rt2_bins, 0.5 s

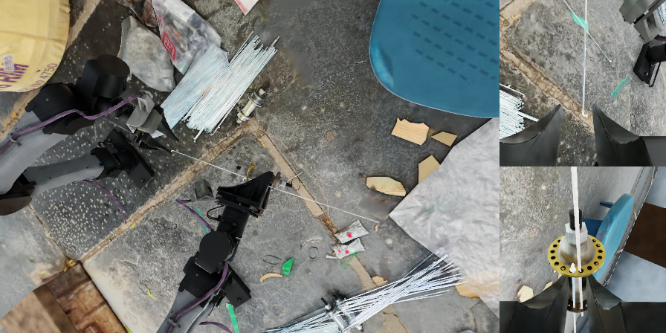R 408 -89 176, 71 49 -51, 40 31 86, 16. L 279 117 189, 13 -85 -51, -68 -45 58, 32. Camera 654 -82 758, -41 6 -91, 69 -64 -35

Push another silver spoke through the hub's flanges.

0 128 128 128 128 128 128 255 122 130 123 127 129 128 159
